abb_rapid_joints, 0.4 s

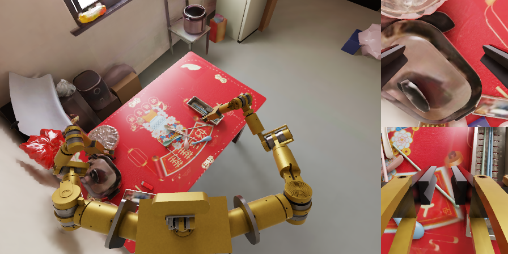R joints -31 69 63 -62 50 84 -25, 629 -125 101, 29 42 -86, 81 -58 -1, 20. L joints 33 48 -64 -115 -77 136 -68, 353 491 124, 3 0 -100, 0 -100 0, 91. Camera -86 -33 1300, 48 0 -88, -3 -100 -1
T_ROB_R: MoveAbsJ [-31.5,68.5,62.7,-61.9,49.7,83.9,-24.5], vmax, fine, tool0;
T_ROB_R: g_MoveTo 20.3;
T_ROB_L: MoveAbsJ [33.1,48.4,-63.8,-115.1,-77.4,135.5,-68.4], vmax, fine, tool0;
T_ROB_L: g_MoveTo 91.0;

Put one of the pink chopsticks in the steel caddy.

T_ROB_R: MoveAbsJ [-40.2,71.2,61.2,-73.4,52.2,76.3,-24.0], vmax, fine, tool0;
T_ROB_R: g_MoveTo 22.0;
